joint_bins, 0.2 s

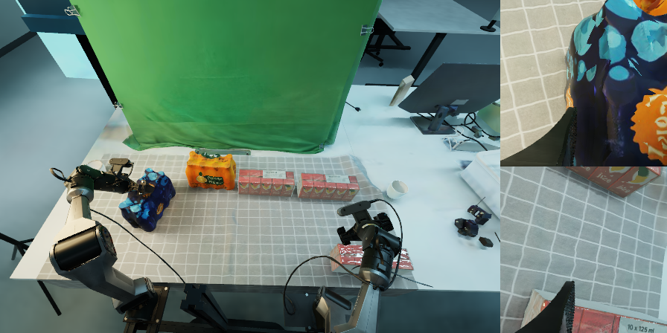R joints -29 52 -44 -1 45 -49, 215 -398 205, 54 -25 -80, 22 -88 42, 99. L joints 33 91 -71 -32 65 54, 345 385 164, 42 -31 -85, -22 -95 23, 98. Camera -103 -32 890, 62 0 -78, 4 -100 3

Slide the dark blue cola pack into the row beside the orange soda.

128 128 128 128 128 128 255 127 131 128 130 128 127 253
